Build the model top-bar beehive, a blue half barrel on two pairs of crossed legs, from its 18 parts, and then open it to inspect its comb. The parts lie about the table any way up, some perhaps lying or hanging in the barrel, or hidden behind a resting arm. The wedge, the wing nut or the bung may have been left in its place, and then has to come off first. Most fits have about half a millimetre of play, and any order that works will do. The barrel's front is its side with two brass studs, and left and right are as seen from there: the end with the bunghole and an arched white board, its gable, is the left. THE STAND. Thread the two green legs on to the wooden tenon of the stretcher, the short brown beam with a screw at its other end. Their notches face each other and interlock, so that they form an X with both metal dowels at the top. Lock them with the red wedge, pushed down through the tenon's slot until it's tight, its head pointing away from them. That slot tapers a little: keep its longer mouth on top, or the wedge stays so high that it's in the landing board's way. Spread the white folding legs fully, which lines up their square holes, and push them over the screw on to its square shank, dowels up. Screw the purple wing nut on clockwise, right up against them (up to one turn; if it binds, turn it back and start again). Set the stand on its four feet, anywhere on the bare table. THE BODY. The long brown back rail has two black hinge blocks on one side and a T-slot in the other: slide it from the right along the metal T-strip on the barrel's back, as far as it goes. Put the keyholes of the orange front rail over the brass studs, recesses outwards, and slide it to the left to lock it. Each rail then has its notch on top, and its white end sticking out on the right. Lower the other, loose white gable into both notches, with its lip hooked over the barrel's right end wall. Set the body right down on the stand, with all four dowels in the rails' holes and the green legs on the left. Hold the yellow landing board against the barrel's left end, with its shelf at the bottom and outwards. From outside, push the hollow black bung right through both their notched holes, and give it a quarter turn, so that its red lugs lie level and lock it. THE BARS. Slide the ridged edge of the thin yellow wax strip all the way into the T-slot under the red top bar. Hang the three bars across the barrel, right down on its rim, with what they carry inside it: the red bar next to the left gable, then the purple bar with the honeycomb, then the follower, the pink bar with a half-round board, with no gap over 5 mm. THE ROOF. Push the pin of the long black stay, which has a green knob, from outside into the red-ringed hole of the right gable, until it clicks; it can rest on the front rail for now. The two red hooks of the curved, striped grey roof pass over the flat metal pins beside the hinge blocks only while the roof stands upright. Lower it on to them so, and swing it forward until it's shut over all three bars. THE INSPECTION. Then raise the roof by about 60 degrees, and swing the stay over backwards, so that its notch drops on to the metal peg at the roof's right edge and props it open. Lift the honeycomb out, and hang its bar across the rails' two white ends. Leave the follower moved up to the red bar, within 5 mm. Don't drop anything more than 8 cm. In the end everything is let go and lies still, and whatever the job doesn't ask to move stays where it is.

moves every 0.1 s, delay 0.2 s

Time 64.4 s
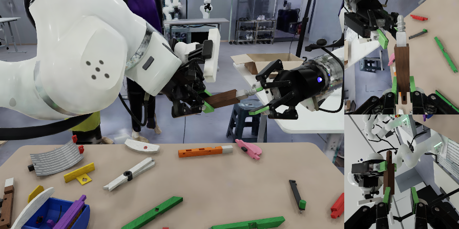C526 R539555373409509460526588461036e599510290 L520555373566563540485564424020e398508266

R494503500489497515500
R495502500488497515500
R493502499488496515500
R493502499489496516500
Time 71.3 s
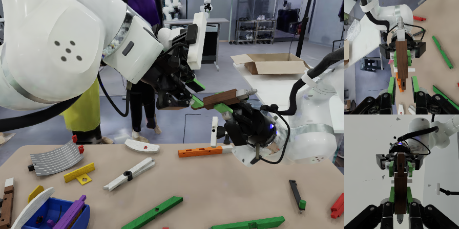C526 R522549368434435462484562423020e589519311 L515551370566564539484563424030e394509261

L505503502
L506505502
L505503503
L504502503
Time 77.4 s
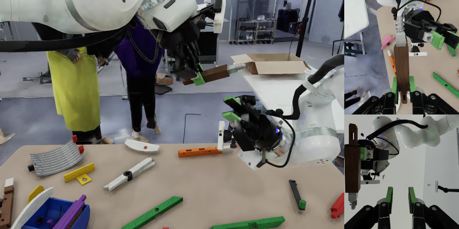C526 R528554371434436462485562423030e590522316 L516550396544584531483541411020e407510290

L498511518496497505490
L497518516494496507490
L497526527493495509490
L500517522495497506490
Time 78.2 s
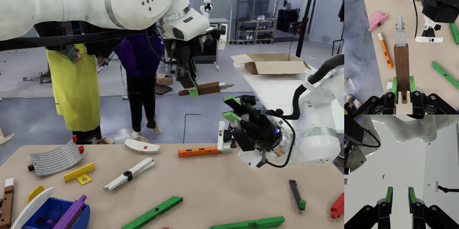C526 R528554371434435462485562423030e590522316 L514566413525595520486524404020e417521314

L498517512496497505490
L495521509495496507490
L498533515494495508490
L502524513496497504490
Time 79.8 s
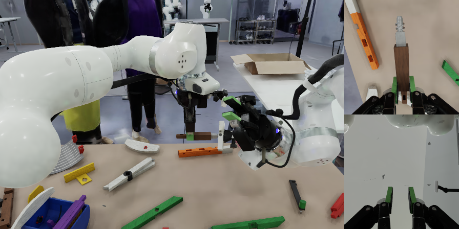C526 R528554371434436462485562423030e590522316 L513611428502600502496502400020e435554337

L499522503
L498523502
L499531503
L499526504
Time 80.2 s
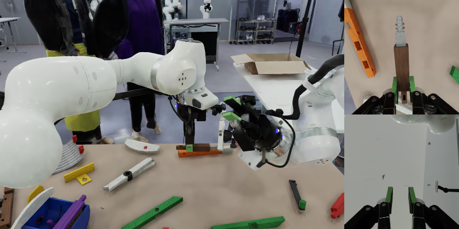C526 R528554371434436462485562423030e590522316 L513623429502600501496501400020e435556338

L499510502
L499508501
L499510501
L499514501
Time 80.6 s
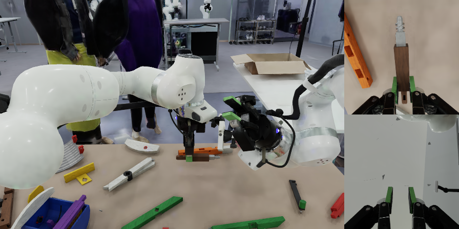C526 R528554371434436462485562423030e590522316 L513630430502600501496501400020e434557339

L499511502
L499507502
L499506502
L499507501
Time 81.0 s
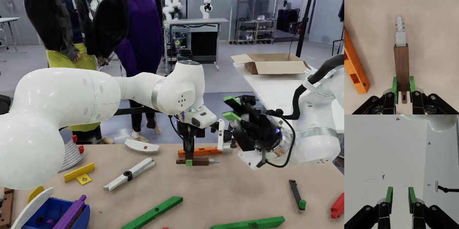C526 R528554371434436462485562423030e590522316 L513635430502600501496501400020e434558339

L499507501
L499506501
L499503502
L499501502
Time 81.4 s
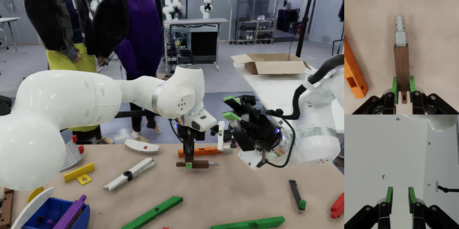C526 R528554371434436462485562423030e590522316 L512638430502600501496501400020e434558339

hold
hold
hold
hold
hold
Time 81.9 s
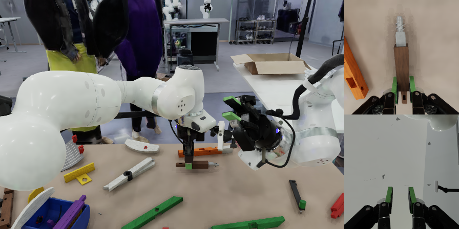C526 R528554371434436462485562423030e590522316 L512638430502600502497502400020e434559340

hold
L500503500
L500506499500499501490
L500508500
L501505500
L500504501
L500505500
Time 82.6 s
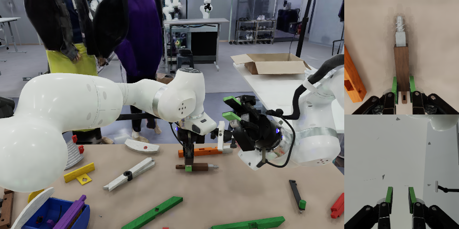C526 R528554371434436462485562423030e590522316 L512641430501600501498501400020e435559340

L500504500
hold
hold
hold
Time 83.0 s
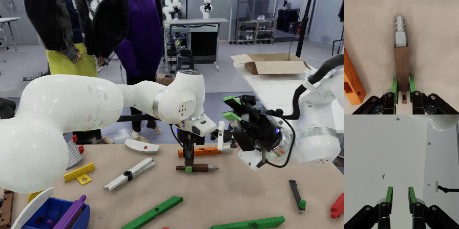C526 R528554371434436462485562423030e590522316 L512642430501600501498502400020e435560340

L500501500501500500514
L500501500501500500512
L500501500500500500512
L500500500500500500505
hold
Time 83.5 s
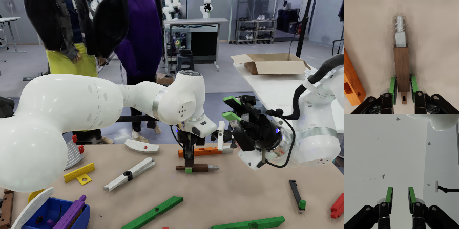C526 R528554371434436462485562423030e590522316 L512642430501600502498502400032e435559340

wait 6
L499499499
hold
L500491500
L500485501
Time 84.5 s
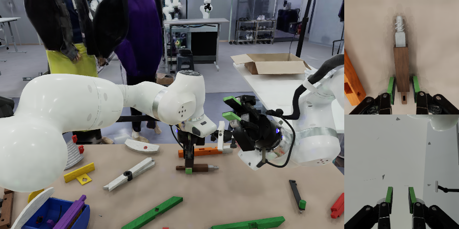C526 R528554371434436462485562423030e590522316 L512642430501600502497503400032e434559340

L500480500499500500500
L500481499
L501490499
L500498499
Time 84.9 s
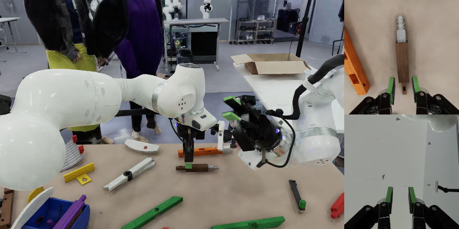C526 R528554371434436462485562423030e590522316 L512635431501600502498502400032e434558339

hold
hold
hold
hold
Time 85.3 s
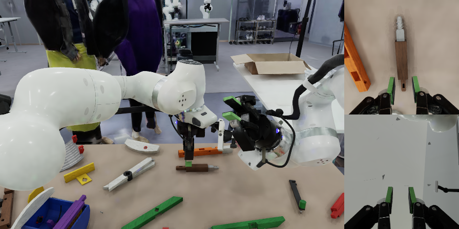C526 R528554371434436462485562423030e590522316 L512634430501600502498502400032e434556339

L486497497
L472493493
L462491490
L477495492
L480498493
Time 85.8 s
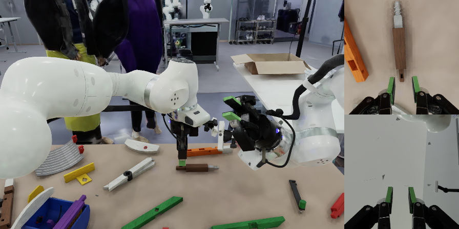C526 R528554371434436462485562423030e590522316 L502631429501600502498502400032e429548337

L475497493
L463492491
L476493493
R499507499505498499500 L481497492
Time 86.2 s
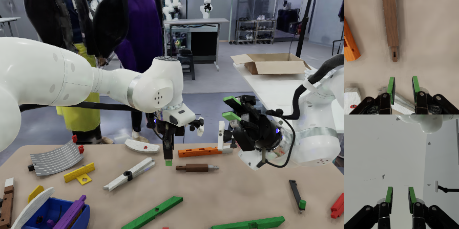C526 R528554371434436462485562423030e589522316 L491629426501600502498502400032e422538333

R498513497510496498500 L476497493
R497516497512495497500 L463492491
R498510499507497498500 L475493493
R498510500507498498500 L480496492
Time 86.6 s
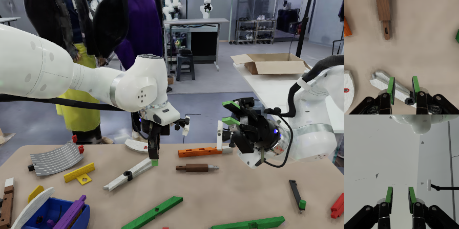C526 R527558370434442452489570429030e589524319 L480627423501600502498502400032e415531328

R498514501510497498500 L476497493
R496518502512495497500 L464492492
R497512502508497499500 L476493494
R499510502508497499500 L480496493
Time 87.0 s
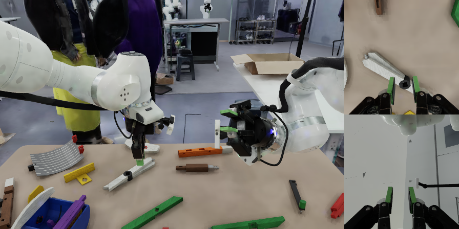C526 R526564370435451442495579439030e587528323 L468624421501600502498502400032e410524323

R500512503510497498500 L475497493
R497515506512495497500 L463492492
R497510504507497498500 L477493493
R498510504507497498500 L481496493
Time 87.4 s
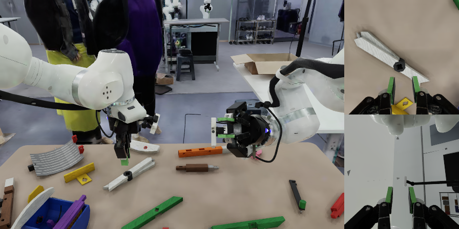C526 R525568372437461433500587450030e586531327 L457622418501600502498502400032e406520317

R499511505510497498500 L475496493
R498514509513496497500 L463492492
R498510506508497498500 L477493494
R498513508510496498500 L496499497
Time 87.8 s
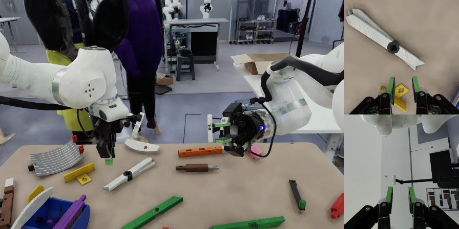C526 R525573374439473426504592462030e584535330 L445619415501600502498502400032e403516311

R497518511515495497500 L504502501
R496522516519493495505
R496522516518493496505
R498522517518493496500
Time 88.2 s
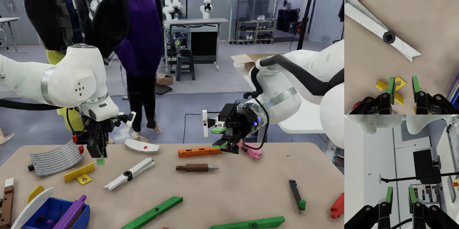C526 R523580378443491418511598481031e583541334 L444619414501600502497502400032e402515308

R498522518518493496500
R497520518518493496500
R497521519518493496500
R498521519518494496500
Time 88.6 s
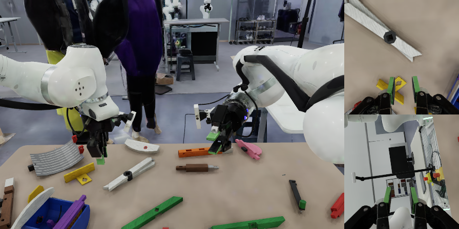C526 R522589385452516414517598509035e580549339 L445619414501600502497502400032e402515308

R498520519518494496500
R498518519518493496500
R498518519518493496500
R498519520518493496500
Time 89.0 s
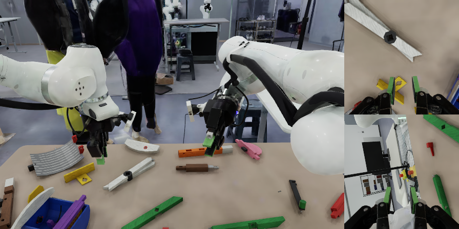C526 R522598393461541417520591536035e577555342 L444619414501600502497502400032e402515309

R499519520518494496500
R498518520519494496500
R498519520519494496500
R498518520518494496500
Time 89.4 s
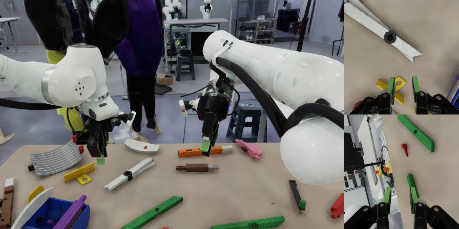C526 R521606402472564428521577560035e573557342 L445619414501600502497502400032e402515309

R499519520517494496500
R499520521517494496500
R499519520518494496500
R498517519518494496500
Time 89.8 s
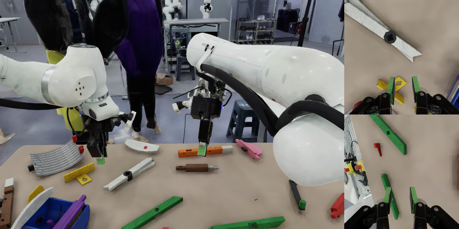C526 R521615411483582445518557580035e567552337 L445619414501600502497502400032e402515309

R499517519518494497500
R499518520518494497500
R500518519518494496500
R499516516517494496500
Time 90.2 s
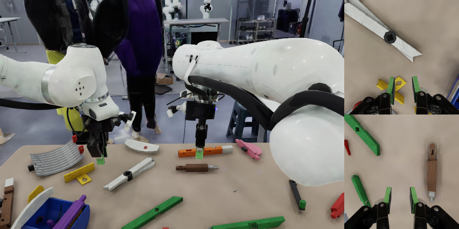C526 R520622420492594468512533594035e562544329 L445619414501600502497502400032e402515309

R499514514515495497500
R501510511511497498500
R501508508507498499500
R500507505505498500500
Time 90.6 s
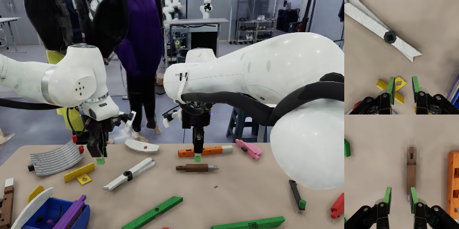C526 R520629427499599488506512599035e559539323 L445619414501600502497502400032e402515309

R500507504504499500500
R500506503504499499500
R500505503504499499500
R499505503504499500500
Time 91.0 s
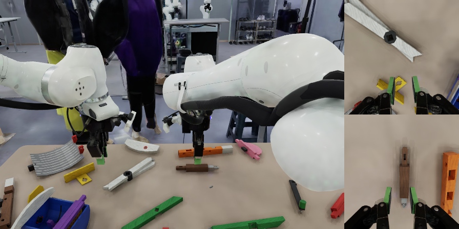C526 R520632429500600494504506600035e558538321 L445619414501600502497502400032e402515309

R500505502503499500500
R500502502
R500500500
hold
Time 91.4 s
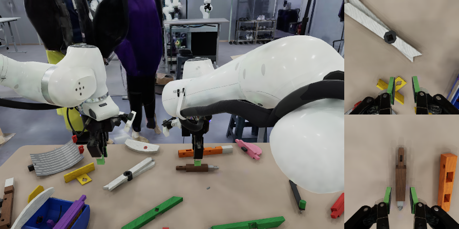C526 R520634430501600498502502600035e557538321 L445619414501600502497502400032e402515309

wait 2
R500506500502500500500
R501511500
R501513499502500500500
R500507500
R500505501
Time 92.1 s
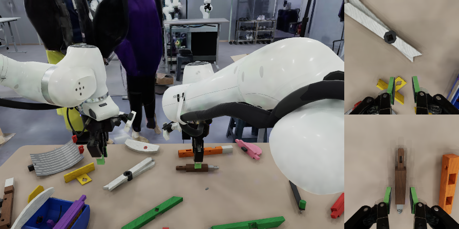C526 R520638430501600500502500600035e557538320 L445619414501600502497502400032e402515309

R499506500
R499508501
R499508500
R499507500
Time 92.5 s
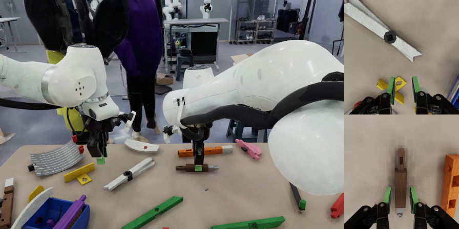C526 R520640431502600501502499600035e557538320 L445619414501600502497502400032e402515309

R499504500
R499502501
R499500501500500500465
R499500501500500500465
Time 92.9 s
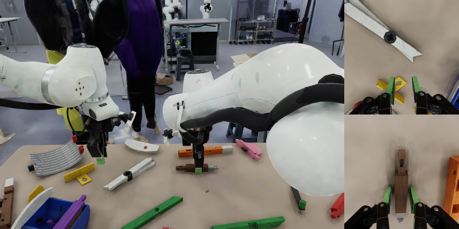C526 R520642430502600501502499600035e556539321 L444619414501600502497502400032e402515309

R499500500500500500468
R499500500500500500477
R499500500500500500480
R499500500500500500480
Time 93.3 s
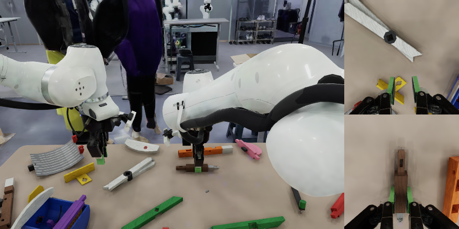C526 R520642431502600501502499600021e557539321 L444619414501600502497502400032e402515309

R499500500500500500480
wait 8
R502486499
R504472498
R511463494
R516466490
R519473489
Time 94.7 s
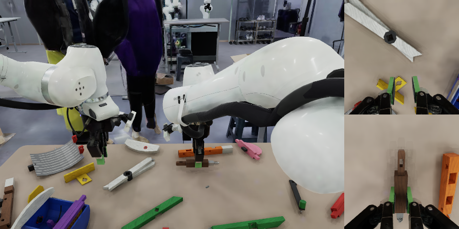C526 R522632430501600501502499600021e559536319 L444619414501600502497502400032e402515309

R511484492
R511483492 L514501494
R515480491 L528502489499499500500
R520471488 L537502486
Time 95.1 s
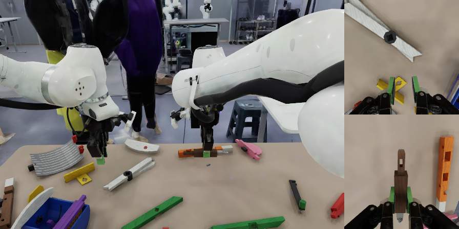C526 R527624427502600501502499600021e564528314 L446619414501600502498502400032e403515309

R514479491 L521501493500499500500
R513484491 L518500494
R515483491 L525500490500498500500
R521472488 L536500486
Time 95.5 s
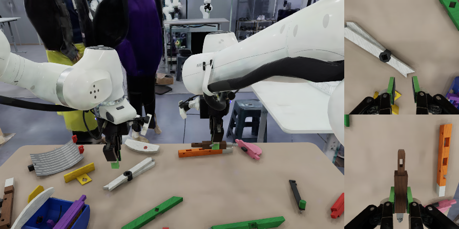C526 R534615424502600501502499600021e569523309 L457619410501600501499501400032e405515309

R515479490 L523501492
R513486491 L519500494
R516485490 L525500492500498500500
R522473487 L536499486
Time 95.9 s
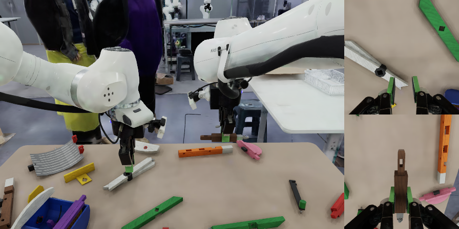C526 R540606421502600501502499600021e575519305 L468620405501600501500501400032e408516309

R516479489 L522500492
R513486491 L519500494
R516486491 L525500492500498500500
R522475487 L536500486
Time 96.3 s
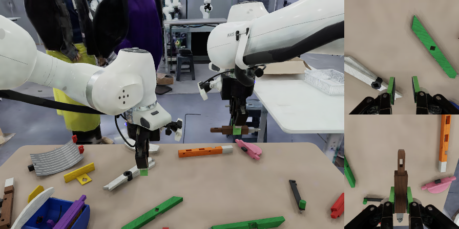C526 R547597417502600501502499600021e581515300 L479619401501600501502501400032e411517310

R516480489 L522500492
R514486490 L519500494
R516486491 L525500491500499500500
R522476487 L537500486
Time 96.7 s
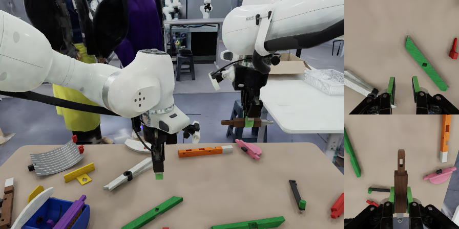C526 R554589413502600501502499600021e586512295 L490620397501600501504501400032e414519312

R516481489 L523500492500499501500
R514487490 L519500495500498500500
R516485491 L525500492
R523476487 L536501486
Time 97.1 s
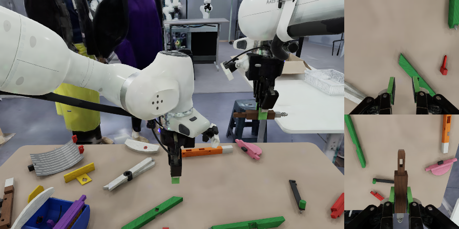C526 R562581410502600501502499600021e592510291 L501620393501600502506501400032e419522314

R516482489 L523501491500499501500
R514486491 L520501495
R516485491 L525500492500498500500
R523476487 L536502486
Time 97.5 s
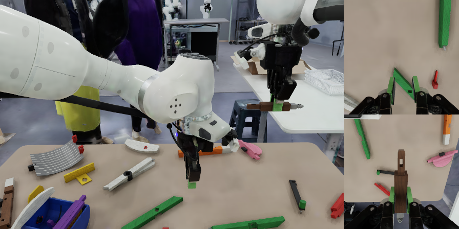C526 R569573406502600501503499600021e597509287 L512620389500600502507502400032e423525316

R516483489 L523501491
R513487491 L520501495
R515485491 L525501493500499500500
R522475487 L536504486500498500500
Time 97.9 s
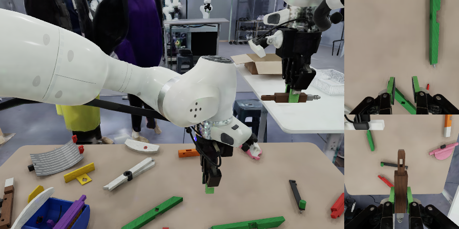C526 R576565402502600501503499600021e601509283 L523621385500600502508502400032e429529318

R516482490 L524503491
R514486492 L519502495
R516484492 L524502493
R522475488 L536505487500499500500
